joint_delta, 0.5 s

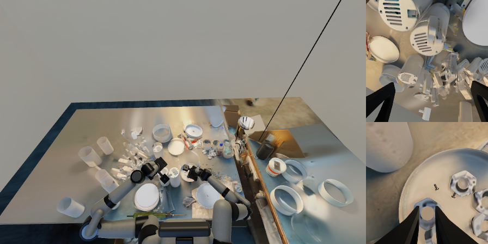R joints -17 39 -39 -118 -2 50 -48, 436 -35 42, 14 52 -84, 96 -29 -2, 18. L joints 46 107 103 -141 24 2 -88, 364 175 317, 35 1 -94, -65 73 -23, 89. Camera -85 -7 1234, 69 1 -72, -1 -100 -2

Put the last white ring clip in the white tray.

R501495483516480486500524
